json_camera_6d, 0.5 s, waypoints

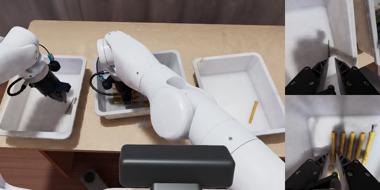R -46 16 942, 11 56 82, -13 -81 57, 14. L -269 24 880, 22 55 81, 93 12 -33, 16. Camera 835, 0 -51 -86
{"right": {"position": [-0.046, 0.016, 0.942], "rotation": [-0.985, 0.173, 0.019, -0.132, -0.811, 0.570], "gripper": 0.014}, "left": {"position": [-0.269, 0.024, 0.880], "rotation": [0.283, -0.825, 0.489, 0.935, 0.122, -0.334], "gripper": 0.016}}

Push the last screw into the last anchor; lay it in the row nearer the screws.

{"right": {"position": [0.000, -0.013, 0.881], "rotation": [-0.982, -0.056, 0.182, 0.147, -0.830, 0.539], "gripper": 0.013}, "left": {"position": [-0.269, 0.024, 0.880], "rotation": [0.283, -0.825, 0.489, 0.935, 0.124, -0.333], "gripper": 0.017}}
